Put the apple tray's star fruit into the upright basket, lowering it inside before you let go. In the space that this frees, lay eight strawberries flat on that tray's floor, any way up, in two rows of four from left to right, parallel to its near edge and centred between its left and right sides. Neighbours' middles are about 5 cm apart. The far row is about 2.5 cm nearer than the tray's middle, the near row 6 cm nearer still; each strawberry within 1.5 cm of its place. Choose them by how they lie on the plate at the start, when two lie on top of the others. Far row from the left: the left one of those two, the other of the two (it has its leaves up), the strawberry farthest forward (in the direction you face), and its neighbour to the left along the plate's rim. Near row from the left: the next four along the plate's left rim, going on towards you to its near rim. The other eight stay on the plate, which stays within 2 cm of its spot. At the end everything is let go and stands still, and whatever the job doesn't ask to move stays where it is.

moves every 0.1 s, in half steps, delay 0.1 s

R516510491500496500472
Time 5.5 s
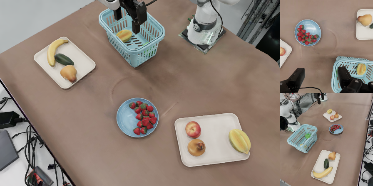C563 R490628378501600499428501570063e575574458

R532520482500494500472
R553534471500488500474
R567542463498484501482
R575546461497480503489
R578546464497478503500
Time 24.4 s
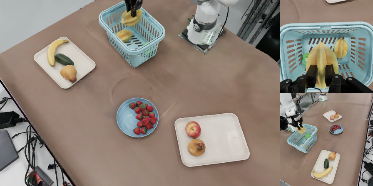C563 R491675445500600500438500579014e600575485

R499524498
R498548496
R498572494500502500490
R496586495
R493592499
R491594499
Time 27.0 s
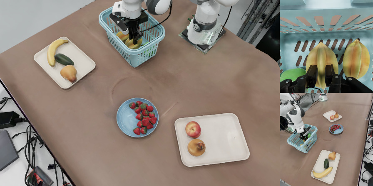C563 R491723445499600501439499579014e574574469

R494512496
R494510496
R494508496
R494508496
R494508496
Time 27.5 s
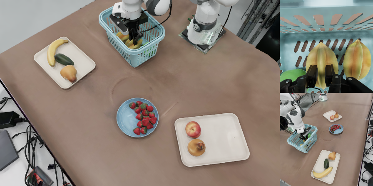C563 R491724445500600501439499579014e573574468

R493506499
R493502499
R494500501
R494498501
hold
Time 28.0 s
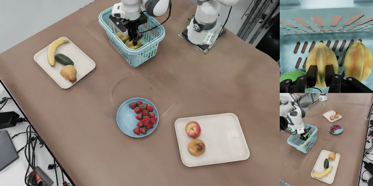C563 R491725444500600500439500579014e571574468

hold
hold
hold
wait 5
R504500500499502498520
R504500500499502498520
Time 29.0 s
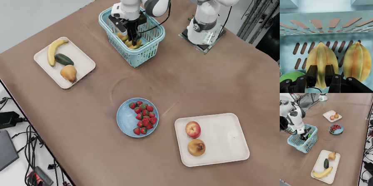C563 R490725444500600500439500579014e571574467

R503498501499500498520
R502498499500500500513
R500498500500500500507
hold
hold
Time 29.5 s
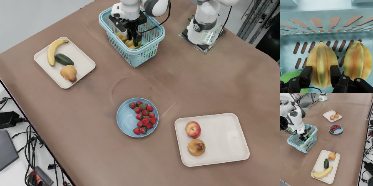C563 R490725444500600500439500579034e571574468

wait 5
R500478500
R500458500
R500430500
R501410502
R500398504
R501396506
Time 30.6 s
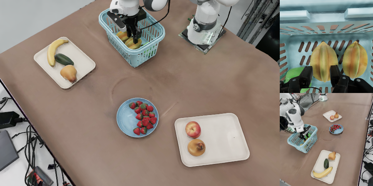C563 R490716443502600499439502579034e577573472

R501396508
R502400510504504505500
R500402511504504505500
R500402511504504505500
R498404512506502504500
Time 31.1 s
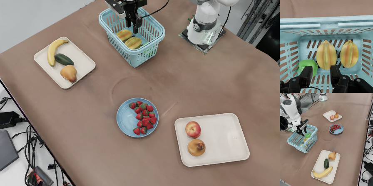C563 R491697443502600497438504579034e590574480

R497404512506502504500
R499420487508502503500
R499438463508500503500
R501464436508500503506
R504486418505498502506
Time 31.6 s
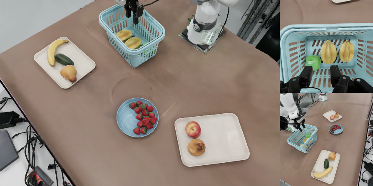C563 R492680440501600497437503578035e597575484

R507502405504498498500
R506512402503498497500
R501520402503498497500
R499524402
R497528401502498499500
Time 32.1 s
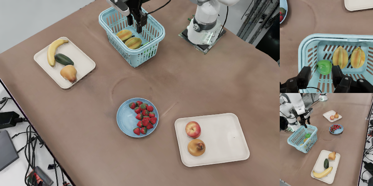C563 R495679424502600497433503575041e594574481

R495530398500498500500
R493532397500498500500
R494534396
R495538398500500500500
R497540397500498500500
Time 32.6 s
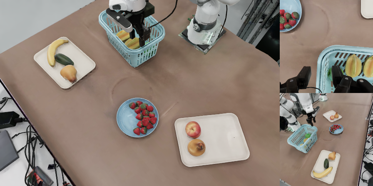C563 R498682407504600497430505572041e587573475

R499544396
R500548398500498500500
R500552398
R500554398498498501500
R500556398
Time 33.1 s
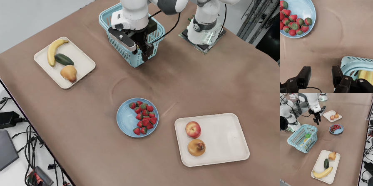C563 R501688390506600497427507568041e580573466

R500556398498498501500
R500556398
R499556396498498501500
R497556397498498501500
R496558395497498499500
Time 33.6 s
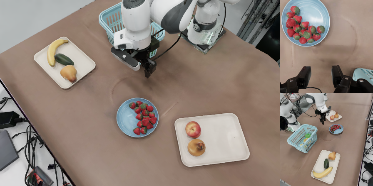C563 R503695374507600496424508565041e574575456

R496558395
R496558393497500499500
R497558392498498501500
R499558392498498501500
R499560392497498499500
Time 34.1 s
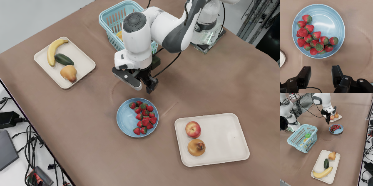C563 R505702358508600495422509561041e567579444

R498558394
R496550419
R494548426498502501500
R495544433
R497540436497502499500
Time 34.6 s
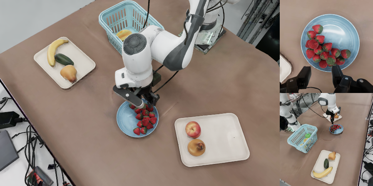C563 R506708345509599495420510559041e562584434

R498538440
R499536448
R500534454
R501532461498504501500
R502532464
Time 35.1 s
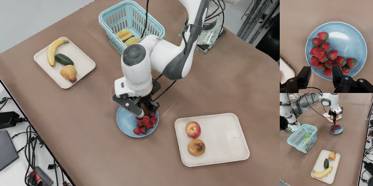C563 R506711337509599494419511557041e560587429

R503530466
R500530465
R501530467
R500528474
R499526478
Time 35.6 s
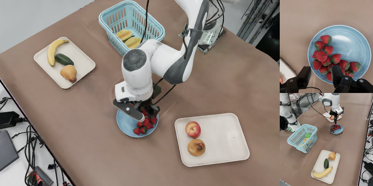C563 R506712334509599494419511557041e559589427

R499524483
R500522485
R500522485
R501520487
R498516490
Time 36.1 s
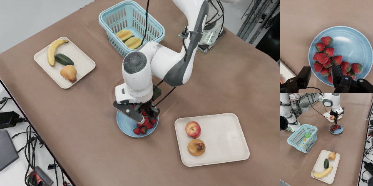C563 R506714333509599494419511558041e558590426

R498508494
hold
R498496501
R499494503
R500496504
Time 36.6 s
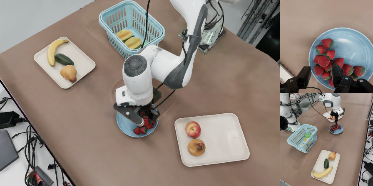C563 R506716331509599493420511559041e557591425

R500498504
R501498506
R501498506
R501498506
R501498506
R501498506
R500514504497494493500
R497532503493490488500
R501546502493490488500
R504554498493492490500
R507552491495494493500
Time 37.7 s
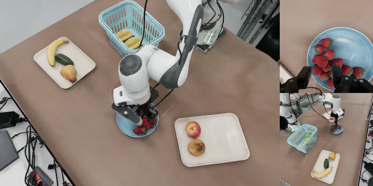C563 R505718333512599492419515557041e555592425

R512546486496496495500
R511536485495496498500
R507530486495496498500
R505526487
R504526489
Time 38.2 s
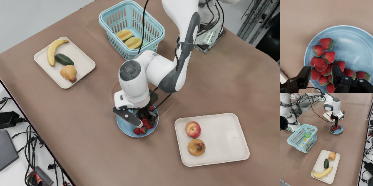C563 R506725332514599492419516556041e553595423

R506528489
R506526489
R504520489
R504516489
R502512490
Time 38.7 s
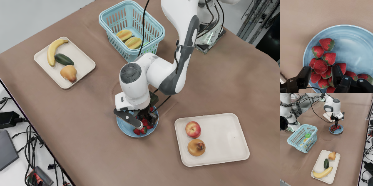C563 R506727332514599492419516556041e553596422

R502510490
R502510490
R503508492
R502506495
R501504497
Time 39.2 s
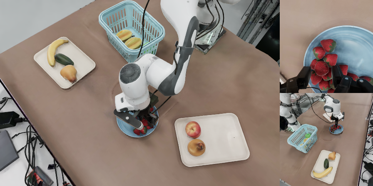C563 R507728331515598490418517555041e552596421

hold
hold
hold
hold
hold
hold
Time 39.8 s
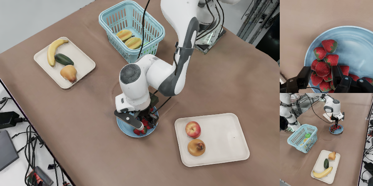C563 R507729331515598490418518554041e552597421

R496498502500502500460
R496498502500502500460
R498498501500500500462
R500498500500500500469
R500498500500500500473
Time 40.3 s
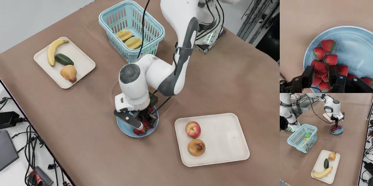C563 R507729331515598490418518555026e552597421

R500498500500500500474
R500498500500500500475
R500498500500500500475
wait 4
R499492503
R499486503
R498472505
R497460508
R498450510
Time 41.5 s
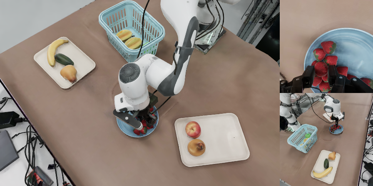C563 R506727330514598489418518555025e553596421

R501444513
R504456514
R506472513
R506486515
R506496515
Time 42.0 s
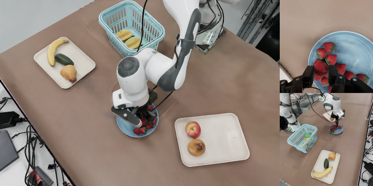C563 R505720330514598488418518554025e554594424

R506498515
R506498515
R505498511
R503496507
R501496506
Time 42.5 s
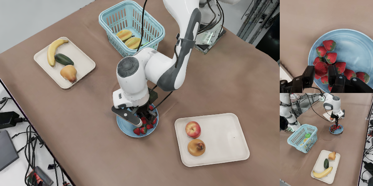C563 R506720331515598490418518554025e554593424

R500496504
R500498504
hold
hold
hold
hold
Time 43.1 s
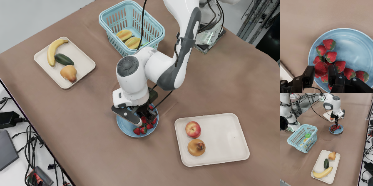C563 R506720331515598490418518555025e554593424

hold
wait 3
R518492490501498502490
R535486481500494504490
R559482470499488509490
R575482466498484512490
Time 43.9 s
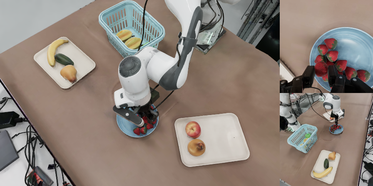C563 R508719331514599491417517554025e555592424

R584484462497484514490
R586486463497482514490
R584488466497482514490
R581490470497482514490
R580488472497482514490
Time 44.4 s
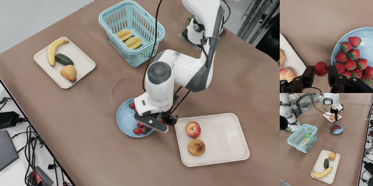C563 R524716324508599492411511543025e562589424

R580488474497482514490
R582486478497482514490
R582484482497482514490
R583482486497482514490
R583480486497482514490
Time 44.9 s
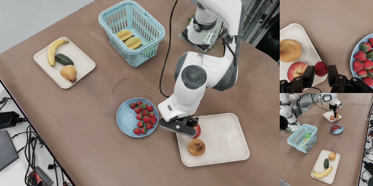C563 R540713320501600493405503532025e569587425

R584482488497482514490
R584482488497482514490
R586488487499482513490
R585490485499482513490
R585498481499482513490
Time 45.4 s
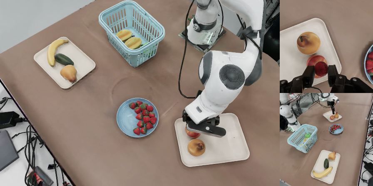C563 R557710319493600494402494520025e576584427

R584504477501482513490
R581516470503482512490
R577526462503482512490
R569542453505482511490
R564552440505482511490
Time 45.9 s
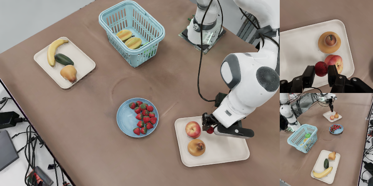C563 R573710316485599492401486508025e581585425

R555562431507482510490
R550568424507482512490
R547572421507482512490
R542574421507484512490
R529560435506488508490
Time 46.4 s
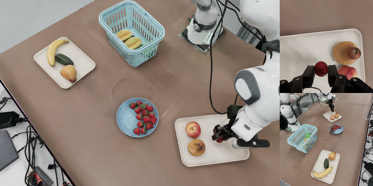C563 R583719308479597493402478495025e584591416

R522554439506492508490
R514548446506492508490
R513546449504492509490
R513544453503494507490
R509536461502496506490
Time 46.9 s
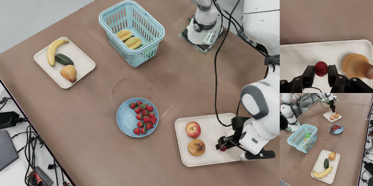C563 R588726302476597494404475489025e586599407

R504534468502498506490
R500532474
R499532478
R500534480
R500534480
